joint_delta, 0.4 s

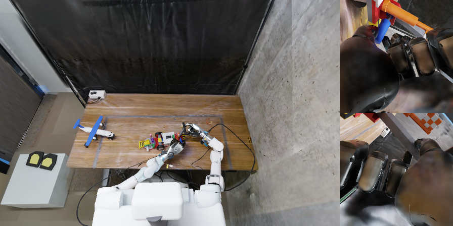R joints -41 -18 7 -51 15 45 57, 534 -164 163, -13 99 -9, -99 -13 1, 12, tips -24 -151 235, -24 -170 236, -7 -144 142, 13 -146 138, 32 -150 128. L joints 51 23 55 -95 111 12 17, 474 -150 79, 75 -30 -59, 35 -58 74, 12, tips -28 159 228, -32 181 230, -12 152 144, 5 158 133, 24 162 123. Camera -106 -29 1373, 55 -2 -83, -2 -100 2

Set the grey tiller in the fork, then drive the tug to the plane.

R499499502496501497500488t500500500i500500500r500500500l500500500 L491501498509496493508488t500500500i500500500m500500500
